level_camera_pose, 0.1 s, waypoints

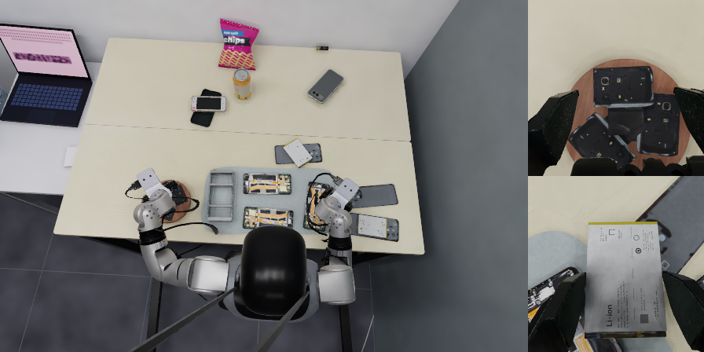R 261 970 286, 45 73 51, 76 0 -66, 63. L -318 945 297, -32 82 47, 83 1 55, 81. Camera 1009, 1 94 34, 100 -1 0
R565742321545573551576500434063 L420736324468582547583501555081

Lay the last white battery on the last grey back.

R573742321555573541561499421051 L420736324468582548583501555082
